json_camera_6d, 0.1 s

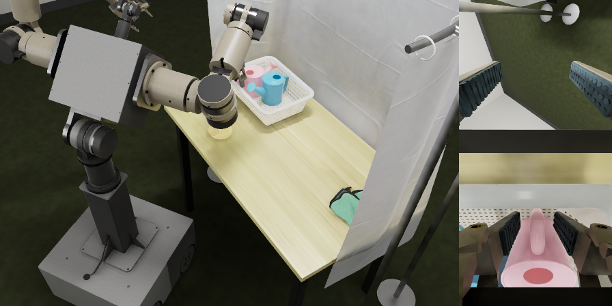R 43 -311 2048, 13 64 76, -51 -62 60, 41. L -358 -549 1967, 41 20 89, -70 70 17, 75. Base. Camera 1349, 0 -69 -72
{"right": {"position": [0.043, -0.311, 2.048], "rotation": [-0.853, 0.465, -0.239, -0.506, -0.617, 0.603], "gripper": 0.041}, "left": {"position": [-0.358, -0.549, 1.967], "rotation": [0.585, 0.688, -0.429, -0.698, 0.697, 0.165], "gripper": 0.075}, "base": [0.000, 0.000, 0.000]}

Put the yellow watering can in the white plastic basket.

{"right": {"position": [0.043, -0.325, 2.032], "rotation": [-0.852, 0.464, -0.241, -0.506, -0.614, 0.606], "gripper": 0.076}, "left": {"position": [-0.358, -0.549, 1.967], "rotation": [0.586, 0.687, -0.429, -0.698, 0.697, 0.164], "gripper": 0.076}, "base": [0.000, 0.000, 0.000]}
